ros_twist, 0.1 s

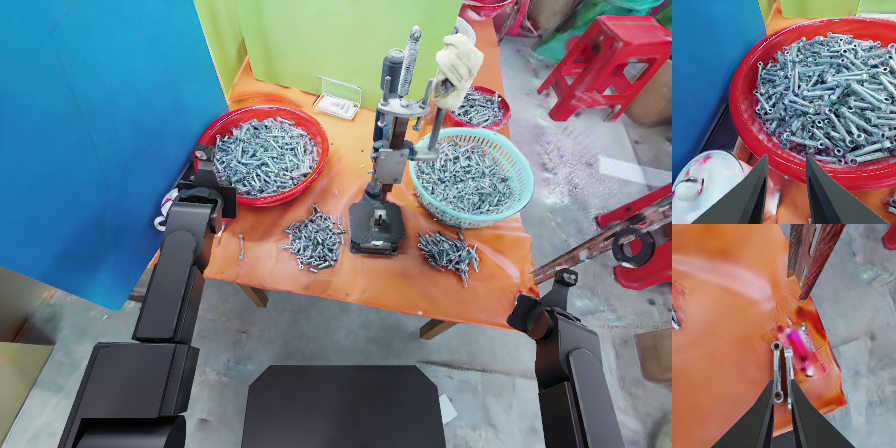R 374 -376 39, 47 -25 -84, -46 -89 1, 12. L 605 273 165, 84 11 -53, 1 -98 -18, 29. Base. Camera 217 24 674, 50 0 -87, 0 -100 0

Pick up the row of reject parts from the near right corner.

right_twist: {linear: {x: 0.025, y: 0.006, z: -0.001}, angular: {x: 0.02, y: -0.02, z: 0.01}}
right_gripper: {position: 0.012}
left_twist: {linear: {x: 0.000, y: 0.000, z: 0.000}, angular: {x: 0.00, y: 0.00, z: 0.00}}
left_gripper: {position: 0.029}
cmd_vel: {linear: {x: 0.000, y: 0.000}, angular: {z: 0.00}}
